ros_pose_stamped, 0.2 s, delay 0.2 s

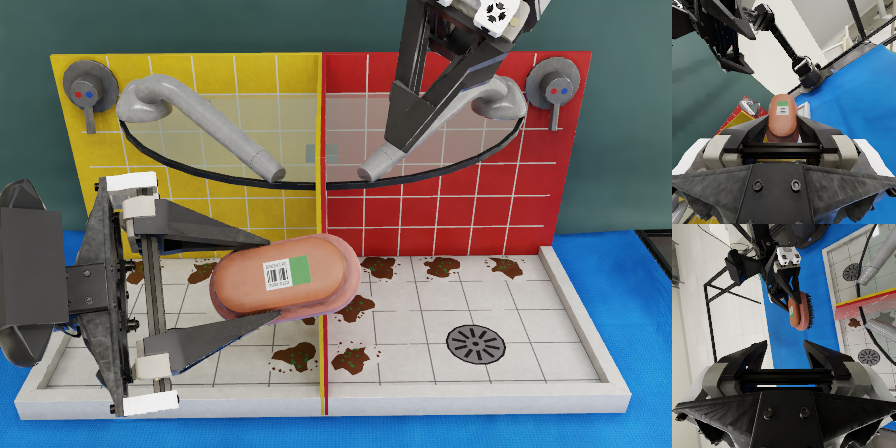R -38 -39 350, -31 54 -78, 88 -14 -45, 61. L -55 55 246, 27 -96 -5, -71 -16 -68, 44. Camera -407 -1 508, 85 1 -52, 0 -100 0
right_pose: {position: {x: -0.0383, y: -0.0392, z: 0.3502}, orientation: {x: -0.753, y: -0.570, z: -0.038, w: 0.326}}
right_gripper: {position: 0.0613}
left_pose: {position: {x: -0.0547, y: 0.0546, z: 0.2457}, orientation: {x: 0.376, y: -0.621, z: 0.662, w: 0.184}}
left_gripper: {position: 0.0444}

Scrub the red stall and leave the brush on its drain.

right_pose: {position: {x: -0.0390, y: -0.0346, z: 0.3249}, orientation: {x: -0.743, y: -0.565, z: -0.078, w: 0.350}}
right_gripper: {position: 0.0628}
left_pose: {position: {x: -0.0335, y: 0.0893, z: 0.2089}, orientation: {x: 0.455, y: -0.600, z: 0.630, w: 0.191}}
left_gripper: {position: 0.0000}
